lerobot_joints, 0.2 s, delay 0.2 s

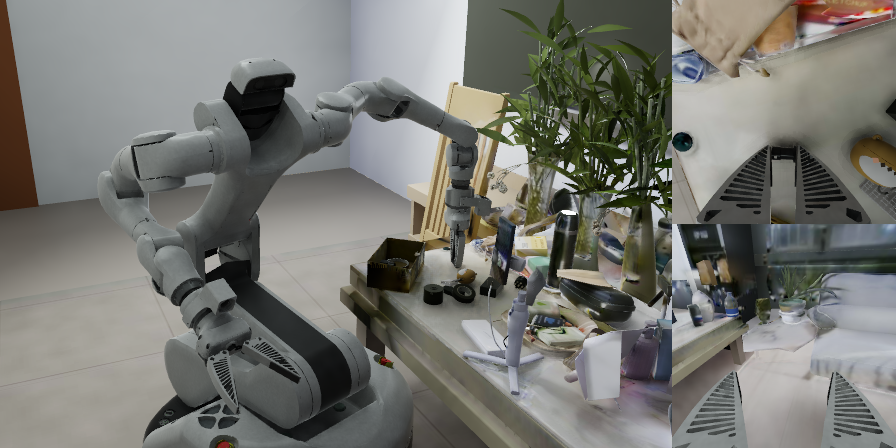R joints -126 9 8 -163 2 -18 10, 336 -267 174, 93 -2 -38, -2 -100 0, 119. L joints 157 63 -72 -68 -109 63 -3, -11 730 21, 1 0 -100, 81 -58 1, 32. Base. Camera 1148 -858 846, -69 64 -34, 68 73 0
{"right_j1.pos": -126.3, "right_j2.pos": 9.0, "right_j3.pos": 7.8, "right_j4.pos": -162.5, "right_j5.pos": 1.8, "right_j6.pos": -18.0, "right_j7.pos": 10.4, "right_grip.pos": 99, "left_j1.pos": 157.2, "left_j2.pos": 62.8, "left_j3.pos": -71.9, "left_j4.pos": -68.0, "left_j5.pos": -108.6, "left_j6.pos": 62.7, "left_j7.pos": -3.3, "left_grip.pos": 27, "forward.pos": 0.0, "left.pos": 0.0, "turn_left.pos": 0.0}

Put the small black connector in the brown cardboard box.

{"right_j1.pos": -126.3, "right_j2.pos": 9.0, "right_j3.pos": 7.8, "right_j4.pos": -162.5, "right_j5.pos": 1.8, "right_j6.pos": -18.0, "right_j7.pos": 10.4, "right_grip.pos": 99, "left_j1.pos": 157.2, "left_j2.pos": 63.0, "left_j3.pos": -71.9, "left_j4.pos": -67.9, "left_j5.pos": -108.6, "left_j6.pos": 62.9, "left_j7.pos": -2.7, "left_grip.pos": 21, "forward.pos": 0.0, "left.pos": 0.0, "turn_left.pos": 0.0}
